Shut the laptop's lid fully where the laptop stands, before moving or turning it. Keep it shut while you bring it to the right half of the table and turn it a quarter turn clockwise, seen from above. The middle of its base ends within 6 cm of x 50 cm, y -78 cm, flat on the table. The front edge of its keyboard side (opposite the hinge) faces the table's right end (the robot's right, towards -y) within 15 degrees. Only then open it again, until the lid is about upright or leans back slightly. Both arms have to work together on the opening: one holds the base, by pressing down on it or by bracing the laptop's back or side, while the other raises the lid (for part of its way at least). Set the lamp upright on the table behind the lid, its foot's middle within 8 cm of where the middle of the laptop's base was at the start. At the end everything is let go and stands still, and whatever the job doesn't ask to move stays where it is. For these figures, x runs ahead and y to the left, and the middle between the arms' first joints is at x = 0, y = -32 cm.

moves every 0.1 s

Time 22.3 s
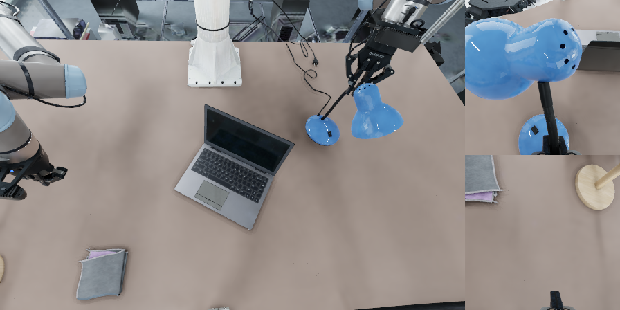C566 R373638287467593487406467506000 L588610352483591461408500539013

R634501494487507499500
R605500498490505498500
R636497505487507496500
R606497506490505497500
R636492515487507495500
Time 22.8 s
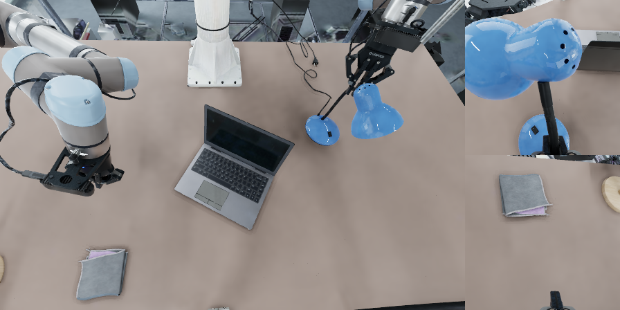C566 R409638287468592478406470515000 L588610352483591461408500539013

R605493514490505496500
R633487525487507493500
R603489521490505494500
R628482533488507491500
R598485527491505493500
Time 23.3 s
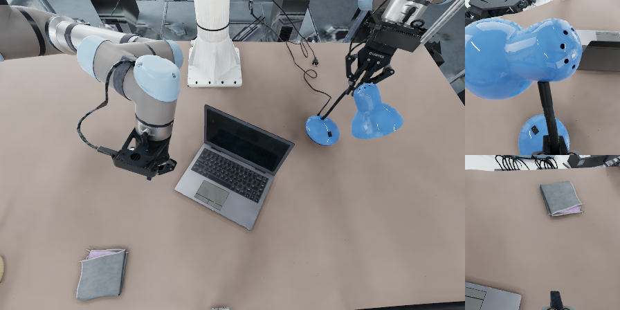C566 R444635293472591469405479524000 L588610352483591461408500539013

R621478539490507490500
R637470551489508487500
R613474543491507489500
R623467553490508487500
R589474540493506490500
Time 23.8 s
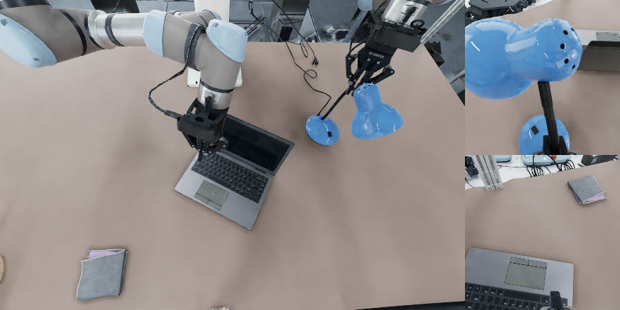C566 R479628306479590462406492533000 L588610352483591461408500539013

R597468549492507489500
R602462555492508487500
R606457561492508486500
R583464549494507488500
R576464548495506488500
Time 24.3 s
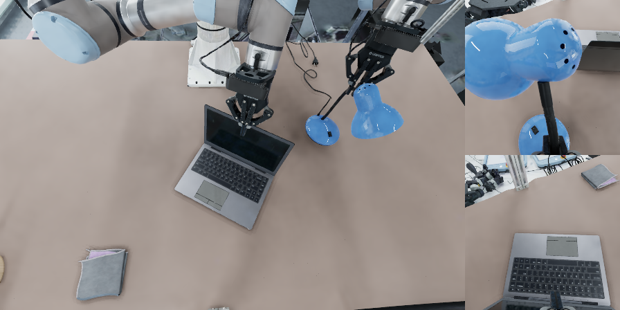C566 R508617321487589456409507540000 L588610352483591461408500539013

R565467543496506489500
R557470539497505491500
R544475531498504493500
R530483521498503495500
R518489512499502497500
